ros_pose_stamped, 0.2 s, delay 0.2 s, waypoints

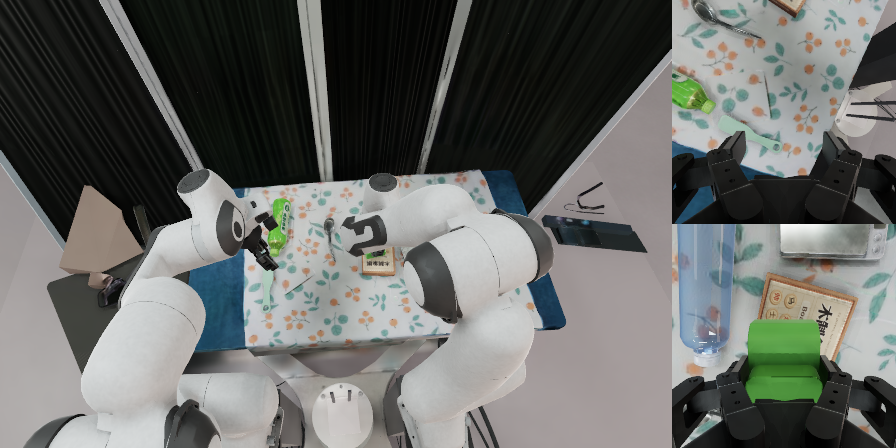R 451 -142 94, 1 2 -100, -99 -15 -1, 59. L 349 155 278, -5 -27 -96, -91 -39 15, 69. Camera -101 -4 1174, 51 -2 -86, -9 -100 -2
right_pose: {position: {x: 0.4515, y: -0.1423, z: 0.0942}, orientation: {x: -0.757, y: 0.653, z: 0.005, w: 0.010}}
right_gripper: {position: 0.0589}
left_pose: {position: {x: 0.3492, y: 0.1547, z: 0.2781}, orientation: {x: 0.832, y: -0.538, z: 0.054, w: 0.126}}
left_gripper: {position: 0.0687}

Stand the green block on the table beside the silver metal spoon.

right_pose: {position: {x: 0.4674, y: -0.0800, z: 0.0982}, orientation: {x: -0.752, y: 0.659, z: 0.003, w: -0.001}}
right_gripper: {position: 0.0188}
left_pose: {position: {x: 0.3586, y: 0.1125, z: 0.2577}, orientation: {x: 0.870, y: -0.454, z: 0.080, w: 0.175}}
left_gripper: {position: 0.0599}
